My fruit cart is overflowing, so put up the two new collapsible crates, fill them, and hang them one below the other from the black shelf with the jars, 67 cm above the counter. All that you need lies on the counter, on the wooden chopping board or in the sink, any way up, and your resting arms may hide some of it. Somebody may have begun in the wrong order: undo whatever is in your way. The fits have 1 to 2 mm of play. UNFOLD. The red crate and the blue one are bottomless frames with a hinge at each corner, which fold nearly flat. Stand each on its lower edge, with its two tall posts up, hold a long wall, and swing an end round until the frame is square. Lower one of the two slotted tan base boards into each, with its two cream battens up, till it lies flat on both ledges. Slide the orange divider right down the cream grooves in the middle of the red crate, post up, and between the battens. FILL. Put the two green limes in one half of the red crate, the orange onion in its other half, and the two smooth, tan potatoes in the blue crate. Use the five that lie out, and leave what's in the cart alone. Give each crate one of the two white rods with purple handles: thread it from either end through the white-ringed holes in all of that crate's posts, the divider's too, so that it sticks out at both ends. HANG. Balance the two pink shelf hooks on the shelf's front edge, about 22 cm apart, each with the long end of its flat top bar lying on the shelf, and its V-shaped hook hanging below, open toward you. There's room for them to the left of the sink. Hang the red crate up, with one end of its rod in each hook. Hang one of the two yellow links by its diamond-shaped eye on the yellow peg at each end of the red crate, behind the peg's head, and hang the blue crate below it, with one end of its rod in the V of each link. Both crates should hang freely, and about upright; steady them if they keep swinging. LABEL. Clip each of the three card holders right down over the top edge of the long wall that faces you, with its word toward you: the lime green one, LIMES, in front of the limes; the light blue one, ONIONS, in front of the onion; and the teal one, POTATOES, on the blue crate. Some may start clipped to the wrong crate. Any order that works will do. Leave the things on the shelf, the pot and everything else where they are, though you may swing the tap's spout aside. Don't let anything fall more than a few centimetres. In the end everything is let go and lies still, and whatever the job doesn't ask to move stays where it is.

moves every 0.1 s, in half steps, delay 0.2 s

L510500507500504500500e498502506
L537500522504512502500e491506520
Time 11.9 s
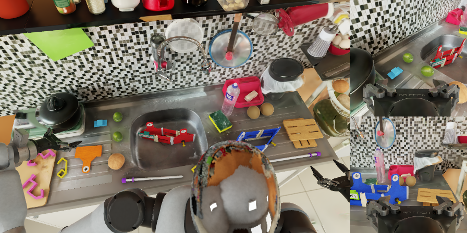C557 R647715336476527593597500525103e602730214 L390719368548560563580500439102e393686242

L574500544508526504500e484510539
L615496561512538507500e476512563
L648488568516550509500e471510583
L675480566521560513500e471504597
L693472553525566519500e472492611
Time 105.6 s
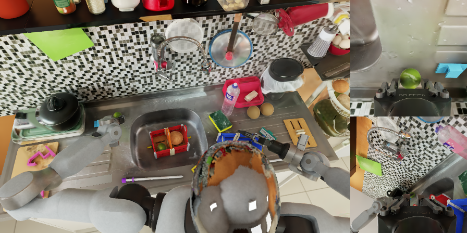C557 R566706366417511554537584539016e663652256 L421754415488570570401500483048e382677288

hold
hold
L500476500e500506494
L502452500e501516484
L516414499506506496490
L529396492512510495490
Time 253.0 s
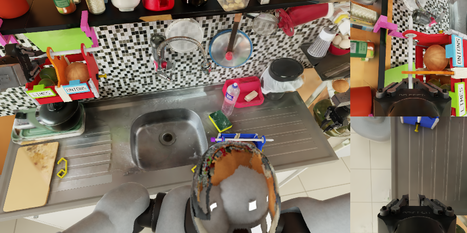C557 R658710368500600501483499599020e646614282 L409608373506550586509586450010e422612229

hold
hold
hold
L499498516
L498498530
L498502540
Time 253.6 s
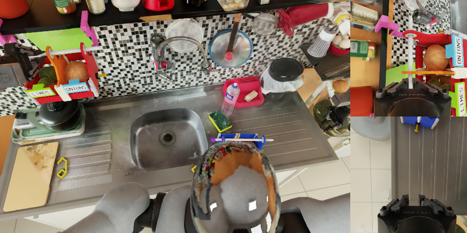C557 R658710368500600501483499599020e646614282 L409607373506549587509586450010e422611229

L494502540
L492502540
L492502538
L492512530
L495520522
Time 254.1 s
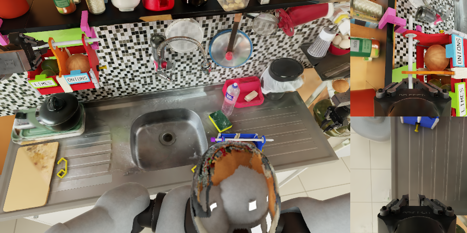C557 R658710368500600501483499599020e646614282 L408607383506549587509586450010e420607235

L497530514
L500540508
L500536502
L500528500
L500518500
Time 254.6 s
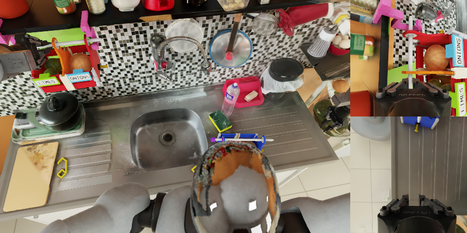C557 R658710368500600501483499599020e646614282 L407612387506549587509586451010e418607238

L500512500
L500506500
L500506500
hold
hold
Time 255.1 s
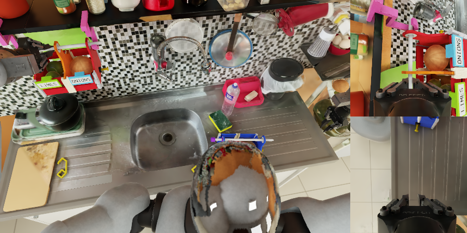C557 R658710368500600501483499599020e646614282 L407615387506549587509586450010e418608237

hold
hold
L500500500502500500515
L500500500502500500515
L500500498500502500513
L502506498
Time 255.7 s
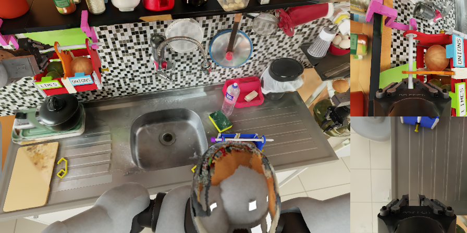C557 R658710368500600501483499599020e646614282 L407614387506548587509587451016e417608237

L502508500
L502508500
L502506500
L501494478
L498480458
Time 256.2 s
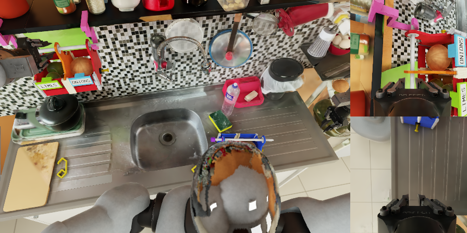C557 R658710368500600501483499599020e646614282 L407614387506548587509587451024e418609236

L490460431504498500500
L483452419506496500500
L450466423520490503500
L422488434534484508500
L406520435539480510527
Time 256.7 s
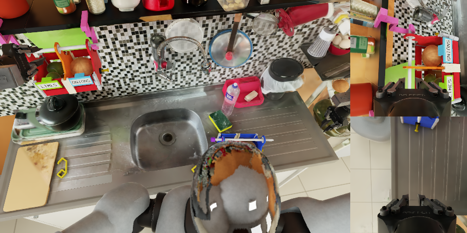C557 R658710368500600501483499599020e646614282 L404607373504545589509589454024e421615227

L406532435541480512527
L408544431541480516519
L410548427539480520505
L420556423537482526500
L426558420536482534500e534680472
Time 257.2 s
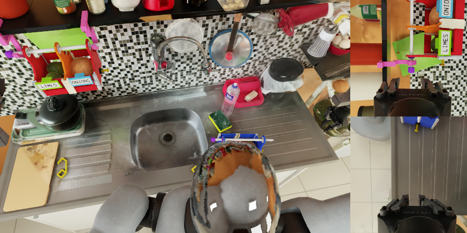C557 R658710368500600501483499599020e646614282 L378610355482509598500600491050e425646208

L442566425534482544500e537696492
L454572433529484552500
L471584452523488559500
L474592462516490565500
L481604479508494569500e520638565
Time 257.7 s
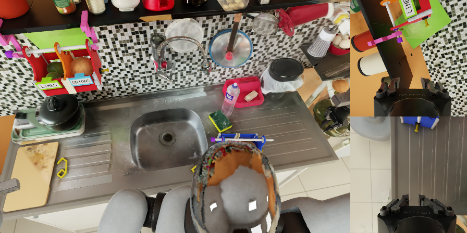C557 R658710368500600501483499599020e646614282 L361625336471471591457589515050e434689204

L483620489502496572500e507602560
L490638503494502574500e490556543
L493650512486506573500e470518528
L493654514478508563500
L491644512475508553500
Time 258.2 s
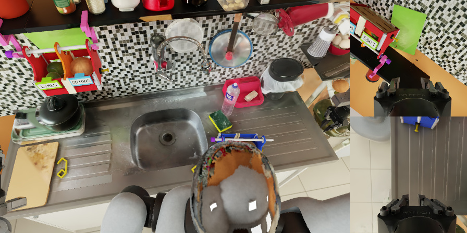C557 R658710368500600501483499599020e646614282 L361651334495457590412545516050e436713215

L496636508469510548500e450446491
L498638506465512544500e449430485
L498642500462514540500
L500642496460516534500
L499636486458516530500e452416493
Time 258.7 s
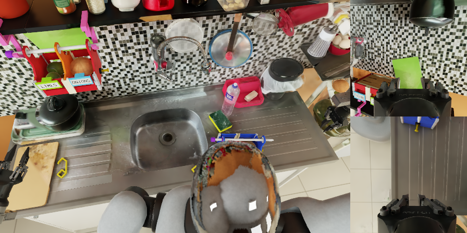C557 R658710368500600501483499599020e646614282 L362686337521486597402502521050e424703216

L499634482456516528500e450400493
L497640474451518523500
L496636470451518517500
L484630465451518513500e438406537
L480626461449518509500e429396552
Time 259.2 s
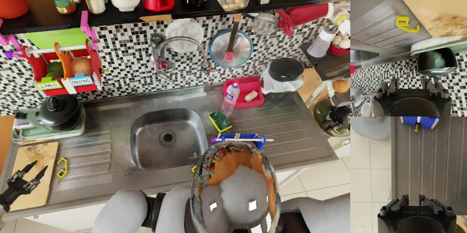C557 R658710368500600501483499599020e646614282 L363721334535531589409489539050e412684217

L478604465458512508500
L480578469470508504500
L487540481484504501500e476472527
L494512494e487476513
L496504494
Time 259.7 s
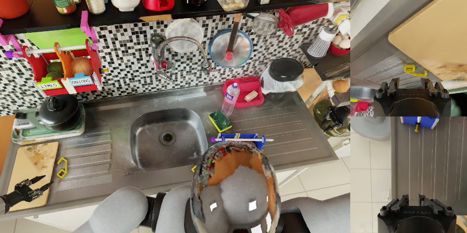C557 R658710368500600501483499599020e646614282 L360746327542560568415499553050e399669227

L498502498
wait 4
L509518517
L518534531
L530538540
L530534538e487490517
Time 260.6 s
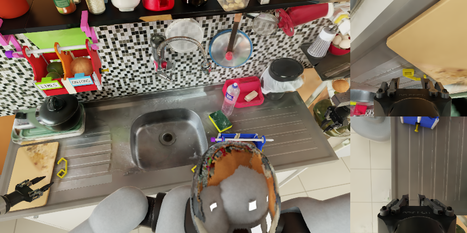C557 R658710368500600501483499599020e646614282 L360749328541562567415500552050e398667229

L524528531e489486515
L521524521
L511512511500500500471
L508504504500500500471
L504502500500500500479
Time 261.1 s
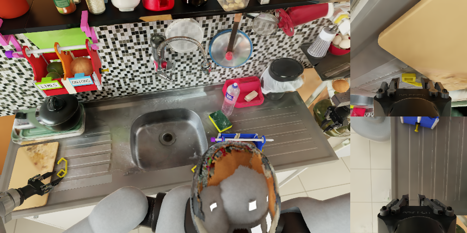C557 R658710368500600501483499599020e646614282 L364756335541561567415500552046e395667233

L502502500498500500489
L502502500498500500489
L502500498500500500489
hold
hold
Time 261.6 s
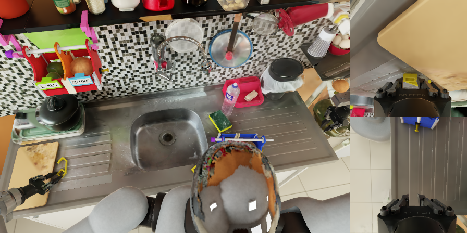C557 R658710368500600501483499599020e646614282 L365757336541561567415500552032e395667232

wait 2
L502476500
L502452500
L498416508508488502490
L499398512516478503490e543446444
L505386518530462504490e575452418
L511384527538450504490
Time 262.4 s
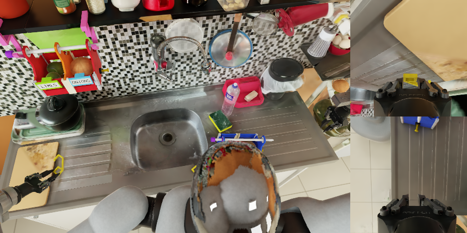C557 R658710368500600501483499599020e646614282 L364745336536560572412497547032e400663226

L519382527542444496490
L524378537544446492490
L526378540543446486490e589500443
L526378540541446478490e574492460
L528388538536450468490
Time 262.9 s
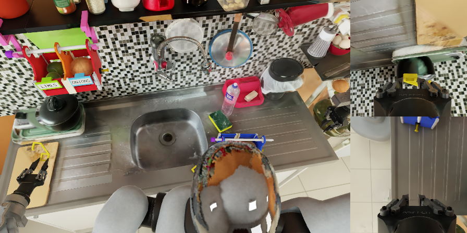C557 R658710368500600501483499599020e646614282 L362716341493531595401491496032e424660206

L528388540532452462490
L526386542527456455490e512486495
L530390544525462447490e486474507
L530400544515470443490
L527402546511476439490
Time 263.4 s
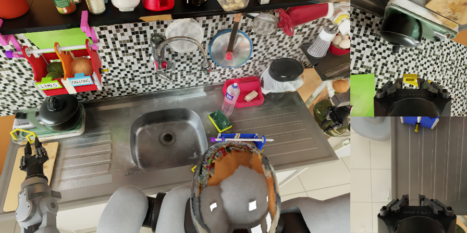C557 R658710368500600501483499599020e646614282 L363688348453514587418531451032e434660200

L522400543508484436490
L518402541504490432490
L506402538502496430490e427440558
L502402540500502428490e432432564
L494408536500512432490
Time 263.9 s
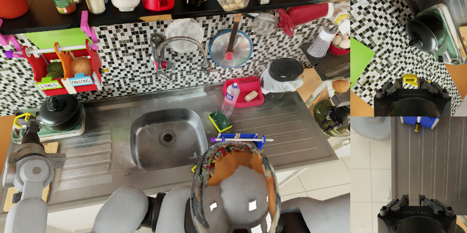C557 R658710368500600501483499599020e646614282 L370668358455539580461572443032e419654210

L492414538502518434490
L488422537504526436490
L492426540505534438490
L488434539509540444490
L488440543513544451490e432508612
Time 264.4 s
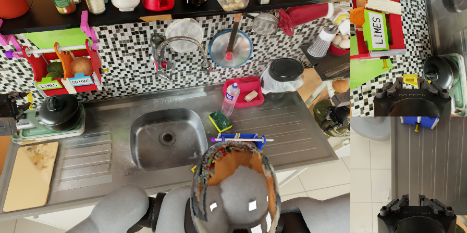C557 R658710368500600501483499599020e646614282 L375650369503556583499583444032e402644228

L488460537514536463490e449512595
L484476529513526477490
L489488513509512488490
L492492506504502496490
L494492498
